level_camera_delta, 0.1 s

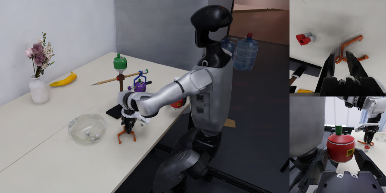R 147 640 980, -21 3 -98, -98 -1 21, 60. L -60 698 854, -2 99 10, -29 9 -95, 26. Camera 718, 0 52 85, 100 0 0

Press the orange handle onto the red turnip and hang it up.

R500500500500500500485 L500503498499500500501
